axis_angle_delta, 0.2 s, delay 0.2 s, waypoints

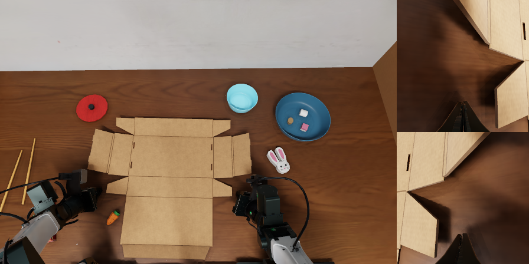R 239 -179 16, 58 32 -75, -4 -90 -42, 0. L 260 287 16, 55 -37 -75, -3 -90 43, 0. Camera 78 -32 896, 41 -2 -91, -2 -100 1

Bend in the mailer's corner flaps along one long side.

right position: 0.1 2.4 1.9; rotation: -0.98 0.21 0.02 0.1
left position: 0.0 -2.4 2.0; rotation: -0.71 -0.69 -0.14 0.7
